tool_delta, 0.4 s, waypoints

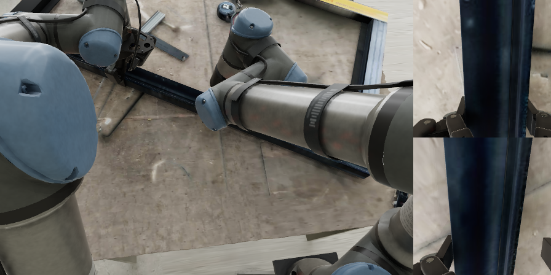R 66 719 419, -19 98 -11, -37 -17 -91, 87. L -183 724 537, -1 100 0, -38 0 -93, 59. Camera 744, 7 90 42, 100 -7 0

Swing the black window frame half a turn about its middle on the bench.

R481512501496498510501 L474485497500497511460
